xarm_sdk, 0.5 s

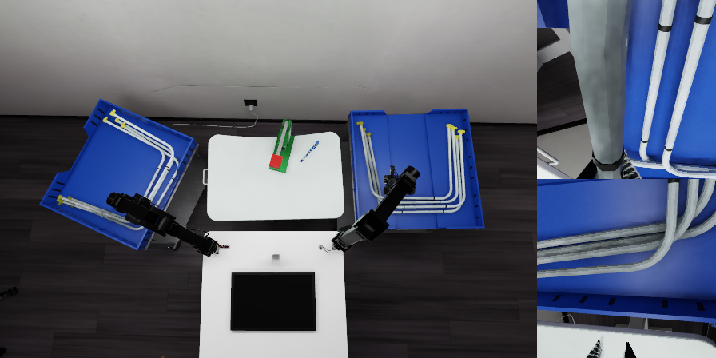R 268 -530 185, 20 1 -98, -98 8 -20, 14. L 239 625 116, 26 -16 -95, 46 89 -2, 13. Camera 6 3 1712, 20 1 -98, -3 -100 -2
right.set_servo_cartesian([268.0, -530.1, 185.1, -168.5, 1.7, -94.4])
right.set_gripper_position(131)
left.set_servo_cartesian([238.5, 624.8, 115.8, -178.8, 17.6, 152.8])
left.set_gripper_position(123)

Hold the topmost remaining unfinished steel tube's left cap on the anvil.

right.set_servo_cartesian([244.5, -668.0, 138.4, -174.8, -0.1, -92.5])
right.set_gripper_position(207)
left.set_servo_cartesian([244.5, 630.3, 117.3, -179.7, 18.8, 154.4])
left.set_gripper_position(0)
